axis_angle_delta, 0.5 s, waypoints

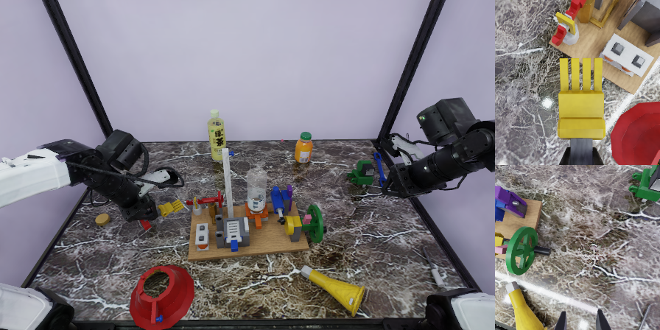R 237 -331 223, 42 21 -88, 28 -96 -10, 22. L 242 243 138, 22 -28 -93, -79 -61 -1, 16. Camera -171 -6 653, 76 1 -65, 0 -100 -1

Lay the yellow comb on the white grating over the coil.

right position: 0.0 0.0 0.0; rotation: -0.66 0.24 0.71 0.1; gripper: 2.1
left position: 0.4 -7.8 0.7; rotation: -0.17 -0.05 -0.98 19.2; gripper: 0.0
